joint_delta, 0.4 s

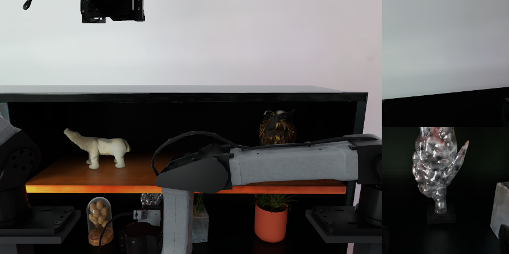R joints 78 188 100 85 76 4, 256 112 63, 100 3 -1, 3 -100 -1, 98. L joints -38 57 65 -22 -29 -8, 307 173 608, 97 -13 -22, -13 -99 2, 98. Camera -415 5 494, 98 0 -22, 0 -100 0

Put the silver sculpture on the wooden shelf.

R477529583485513445499 L500500500500500500501
